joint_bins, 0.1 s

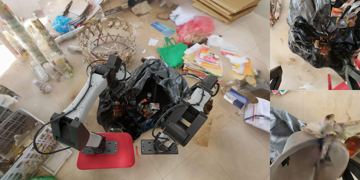R joints -42 86 56 -31 0 14, 268 -412 348, 36 -32 -88, -81 -58 -12, 77. L joints -20 83 78 -67 -3 29, 295 70 435, 32 -7 -95, -72 -67 -19, 98. Camera -110 -32 1089, 51 0 -86, -1 -100 0

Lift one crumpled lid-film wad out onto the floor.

126 134 132 129 127 126 187 125 131 127 129 128 129 255
